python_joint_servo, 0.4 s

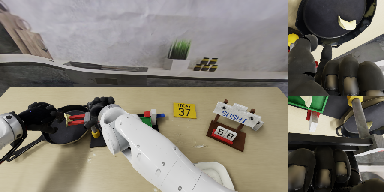R joints -57 -93 37 -68 -61 17 16, 512 188 127, -10 56 -82, -99 -10 5, 57, tips -59 -128 188, -40 -199 192, -26 -129 97, -21 -133 86, 2 -125 79. L joints 88 -34 -74 -96 55 -14 -13, 488 315 121, 8 -27 -96, 99 -5 9, 16, tips -30 136 199, -12 155 191, -20 121 110, -9 124 99, -1 121 84. Camera 163 -12 615, 70 1 -72, 0 -100 -1
right.servo_j([-0.991, -1.618, 0.644, -1.189, -1.056, 0.299, 0.275])
right.gripper.move(0.057)
right.move_thumb(-0.059, -0.128, 0.188)
right.move_index(-0.040, -0.199, 0.192)
right.move_middle(-0.026, -0.129, 0.097)
right.move_ring(-0.021, -0.133, 0.086)
right.move_little(0.002, -0.125, 0.079)
left.servo_j([1.528, -0.601, -1.292, -1.675, 0.958, -0.248, -0.222])
left.gripper.move(0.016)
left.move_thumb(-0.030, 0.136, 0.199)
left.move_index(-0.012, 0.155, 0.191)
left.move_middle(-0.020, 0.121, 0.110)
left.move_ring(-0.009, 0.124, 0.099)
left.move_little(-0.001, 0.121, 0.084)

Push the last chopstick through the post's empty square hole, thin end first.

right.servo_j([-0.971, -1.609, 0.650, -1.256, -1.056, 0.322, 0.338])
right.gripper.move(0.060)
left.servo_j([1.324, -0.634, -1.140, -1.476, 1.240, -0.437, -0.036])
left.gripper.move(0.025)
left.move_thumb(-0.032, 0.134, 0.199)
left.move_index(-0.013, 0.157, 0.192)
